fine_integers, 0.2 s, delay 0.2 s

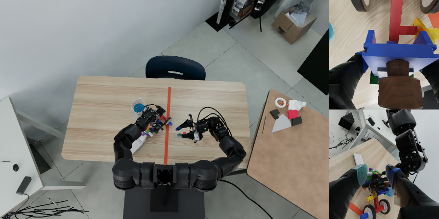R 227 -66 253, -23 97 -8, 71 23 67, 27. L 323 78 73, 2 -1 -100, -67 -74 -1, 60. Camera -41 -6 1324, 35 1 -94, 2 -100 -1
22709,-6597,25344,-5661,-18199,-15112,2672,32329,7815,7332,-29317,11266,-365,5984

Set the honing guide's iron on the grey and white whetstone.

22727,-6572,25342,-5679,-18209,-15104,2662,33827,6605,8280,-29261,11481,-873,4906
